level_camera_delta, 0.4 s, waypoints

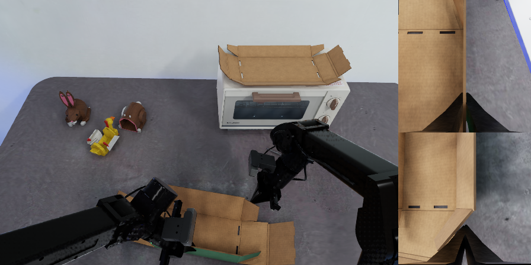R 149 678 304, -47 84 -25, 16 36 92, 0. L -14 683 187, 61 79 -9, -18 2 -98, 2. Camera 739, 1 79 62, 100 -1 0

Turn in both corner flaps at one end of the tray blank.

R490485485504501500500 L500502504503500502498
